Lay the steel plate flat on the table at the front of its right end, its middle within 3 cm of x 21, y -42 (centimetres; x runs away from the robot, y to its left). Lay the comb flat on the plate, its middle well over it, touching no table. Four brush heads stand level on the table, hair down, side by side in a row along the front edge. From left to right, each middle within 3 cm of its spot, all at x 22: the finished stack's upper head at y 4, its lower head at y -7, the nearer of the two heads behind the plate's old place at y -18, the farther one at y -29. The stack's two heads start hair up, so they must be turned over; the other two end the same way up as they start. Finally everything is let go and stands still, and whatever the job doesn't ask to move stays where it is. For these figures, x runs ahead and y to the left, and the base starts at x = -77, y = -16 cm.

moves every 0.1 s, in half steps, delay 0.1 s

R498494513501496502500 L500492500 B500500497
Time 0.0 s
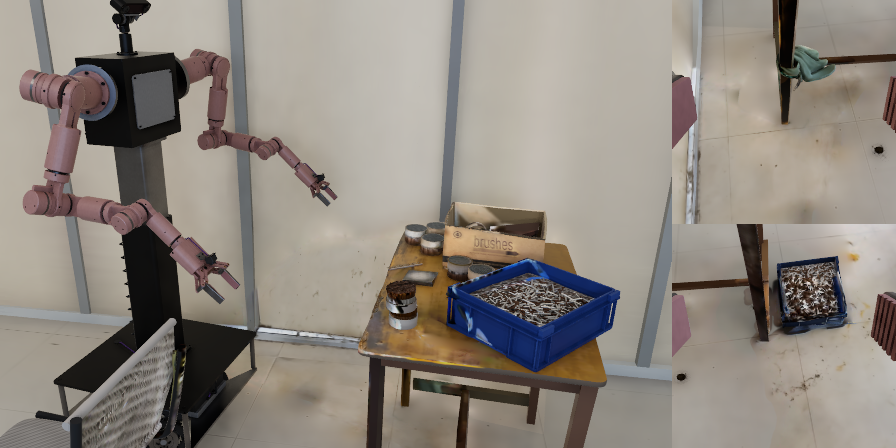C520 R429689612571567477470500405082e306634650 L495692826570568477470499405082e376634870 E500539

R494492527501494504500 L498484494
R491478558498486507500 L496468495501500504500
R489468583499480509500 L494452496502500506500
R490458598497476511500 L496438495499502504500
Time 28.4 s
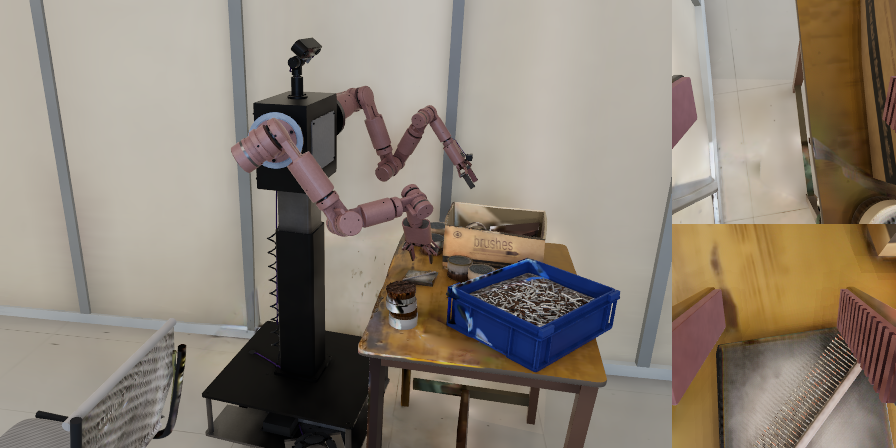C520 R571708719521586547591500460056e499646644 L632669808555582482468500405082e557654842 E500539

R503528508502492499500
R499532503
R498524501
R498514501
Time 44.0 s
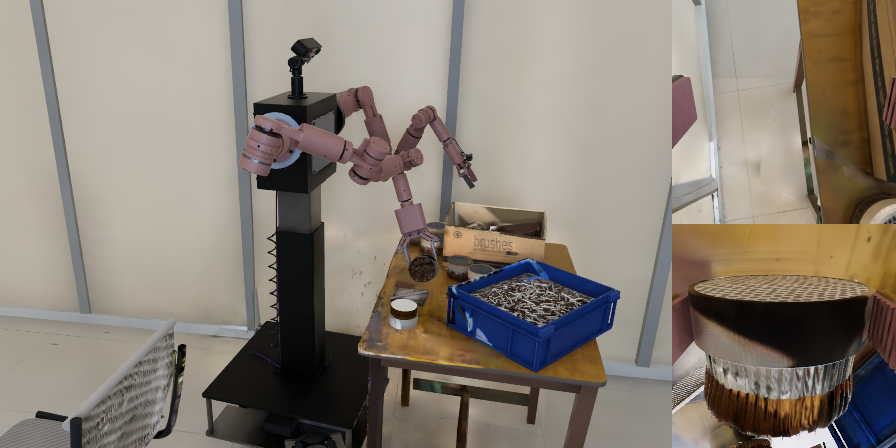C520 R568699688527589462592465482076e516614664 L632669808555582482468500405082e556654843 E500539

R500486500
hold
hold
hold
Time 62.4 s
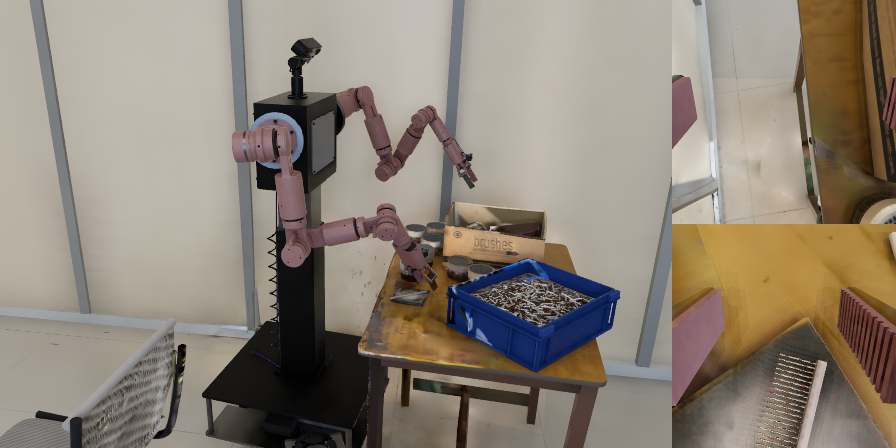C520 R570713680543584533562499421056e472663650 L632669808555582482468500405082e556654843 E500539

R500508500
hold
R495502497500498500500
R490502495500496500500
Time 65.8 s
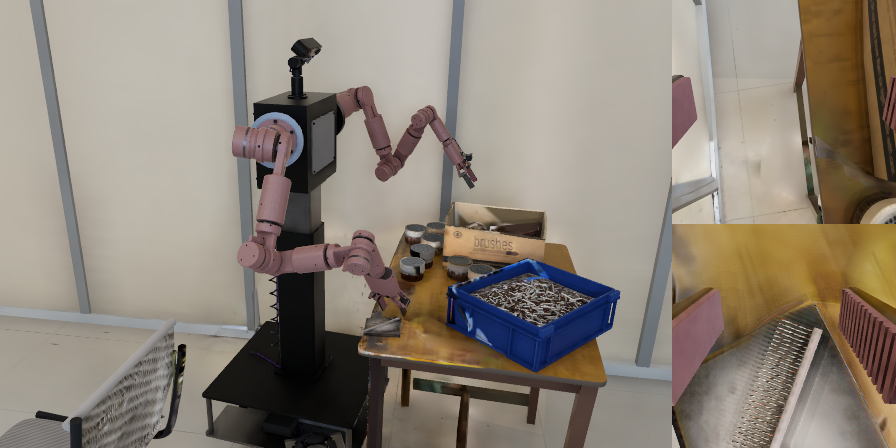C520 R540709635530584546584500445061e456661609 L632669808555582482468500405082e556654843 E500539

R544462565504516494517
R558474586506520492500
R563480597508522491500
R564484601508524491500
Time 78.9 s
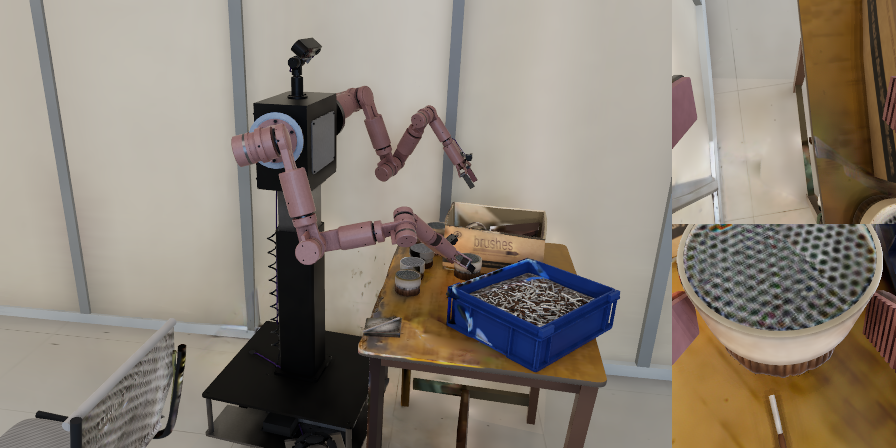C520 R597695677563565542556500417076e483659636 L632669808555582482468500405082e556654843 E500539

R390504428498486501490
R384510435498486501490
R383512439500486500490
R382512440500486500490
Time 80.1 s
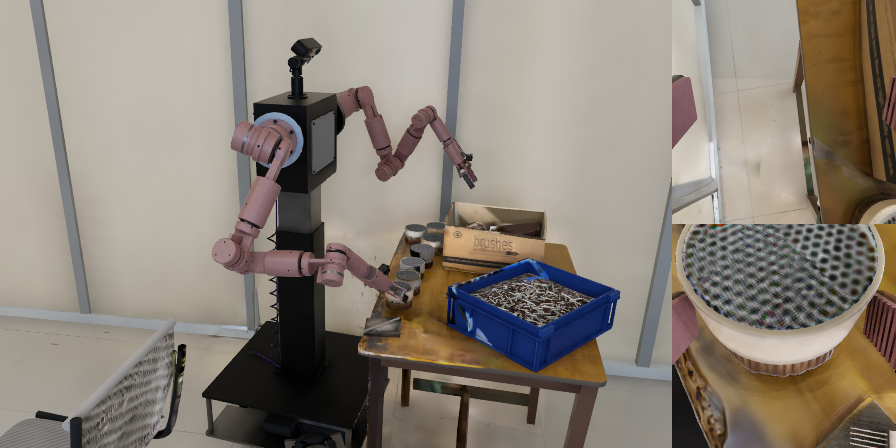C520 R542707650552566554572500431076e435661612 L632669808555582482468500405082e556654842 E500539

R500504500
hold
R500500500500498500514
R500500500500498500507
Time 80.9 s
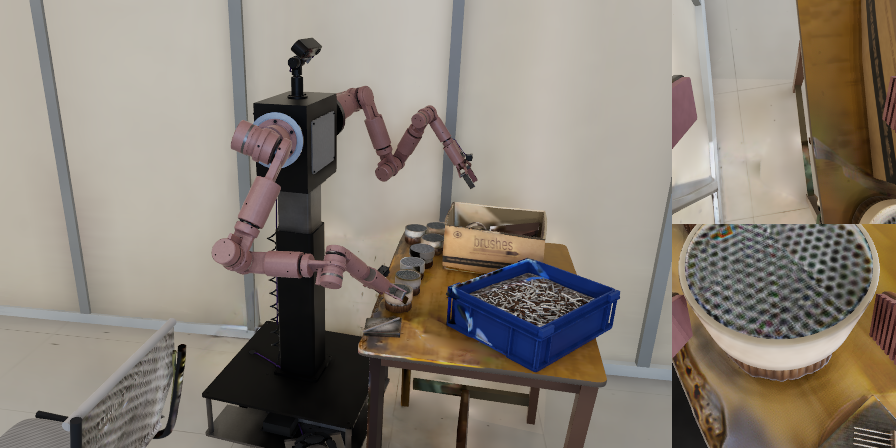C520 R542707650552566554572499431081e434661612 L632669808555582482468500405082e556654843 E500539

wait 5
R494500496
R491498490
R482476483
R475456476
R484428471497500503500
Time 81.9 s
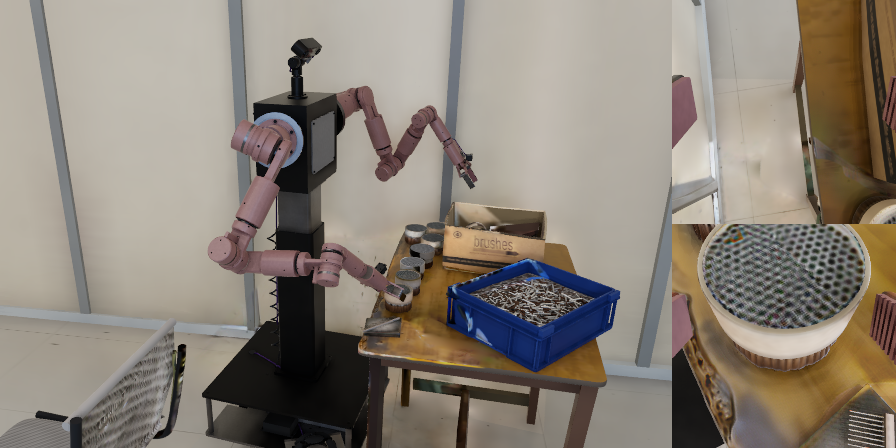C520 R539703648552565555573499431081e433659610 L632669808555582482468500405082e556654842 E500539

R493406471496500506500
R508404472490500508500
R519412475486500509500
R520436483489498506500
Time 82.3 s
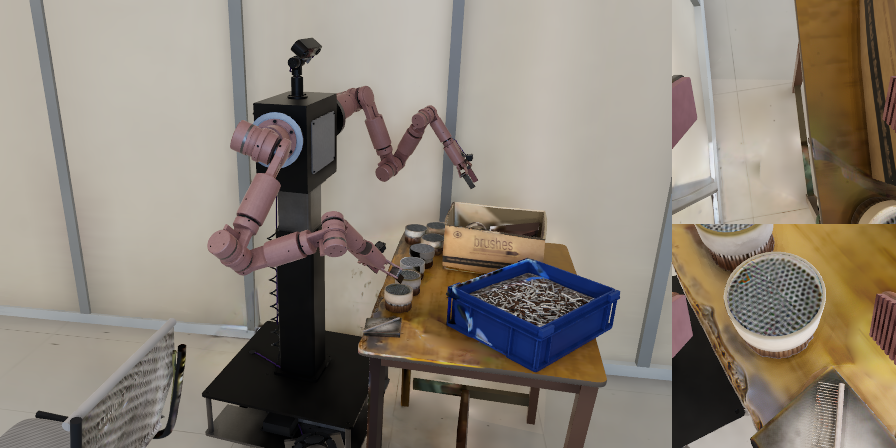C520 R537687643549570552572502430081e437655599 L632669807555582482468500405082e557654842 E500539

R515462489493498504500
R508482493
R504494499
hold
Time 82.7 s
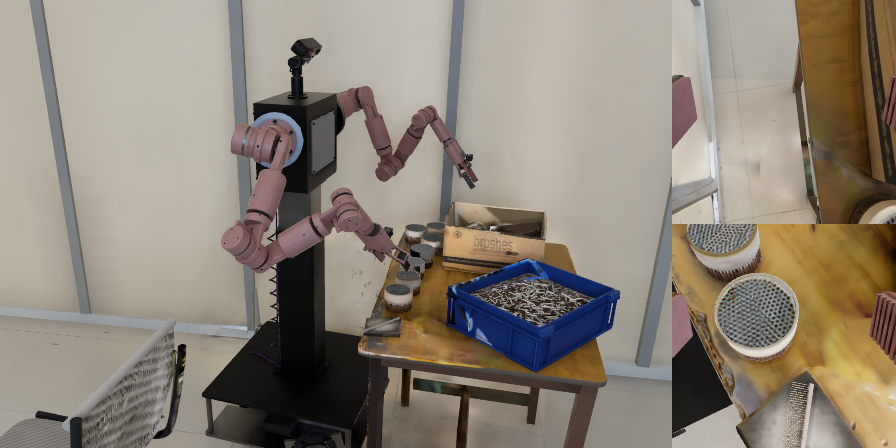C520 R541677640546575548573499431081e449649591 L632669807555582482468500405082e557654842 E500539

hold
hold
hold
hold
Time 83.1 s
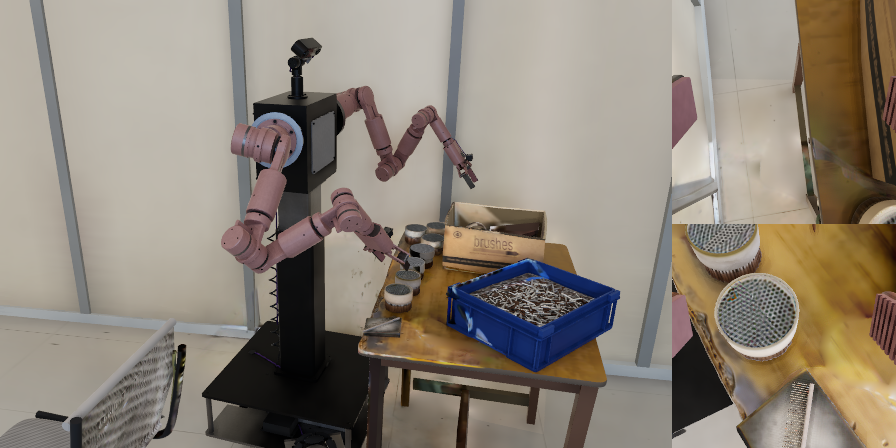C520 R541677640546575548573500431081e449649591 L632669807555582482468500405082e557654842 E500539

hold
hold
hold
hold
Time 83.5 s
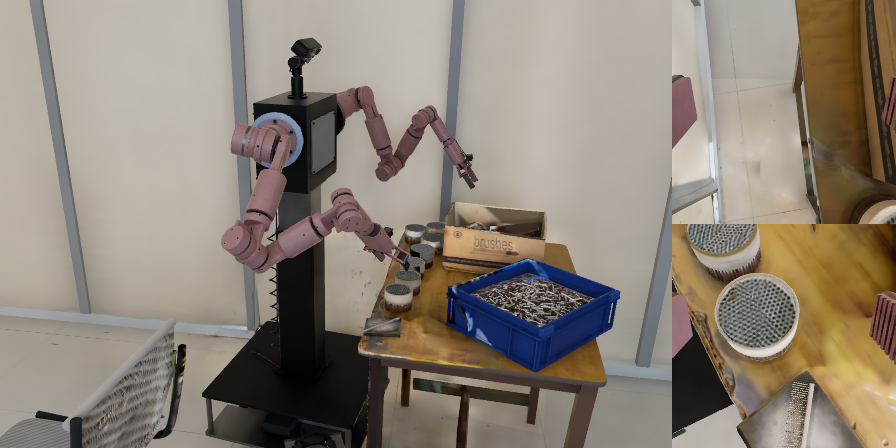C520 R541677640546575548573500431081e449649591 L632669807555582482468500405082e557654842 E500539

hold
hold
hold
hold
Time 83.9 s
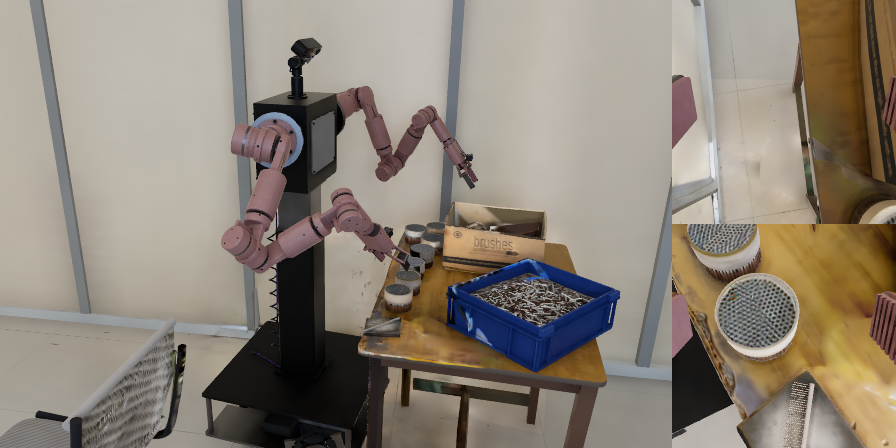C520 R541677640546575548573500431081e449649591 L632669807555582482468500405082e557654842 E500539

done
